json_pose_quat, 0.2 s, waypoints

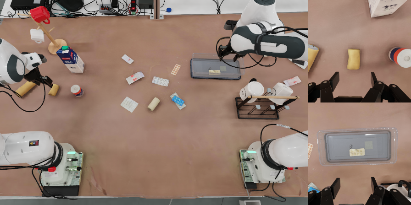R 468 -354 214, 0 0 -100, -6 -100 0, 68. L 378 642 119, 0 -2 -100, -19 -98 2, 71. Camera -85 18 1038, 36 1 -93, 0 -100 -2
{"right": {"position": [0.468, -0.354, 0.214], "rotation": [0.001, 1.000, -0.030, -0.002], "gripper": 0.068}, "left": {"position": [0.378, 0.642, 0.119], "rotation": [0.008, 0.995, -0.097, -0.001], "gripper": 0.071}}

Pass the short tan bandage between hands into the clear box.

{"right": {"position": [0.466, -0.354, 0.215], "rotation": [0.000, 0.999, -0.032, 0.000]}, "left": {"position": [0.371, 0.650, 0.103], "rotation": [0.004, 0.994, -0.111, -0.001], "gripper": 0.070}}
